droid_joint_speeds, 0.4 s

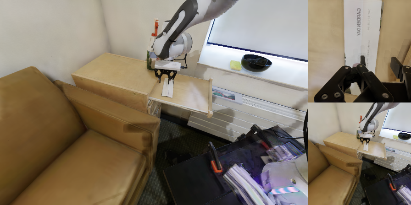R joints 9 52 -1 -92 0 144 36, 675 91 12, 0 0 -100, 49 87 0, 52. Camera 64 412 486, 66 -28 -70, -35 -94 4

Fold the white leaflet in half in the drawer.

[-0.05, -0.44, -0.01, -0.25, 0.01, -0.18, -0.07, 0.00]
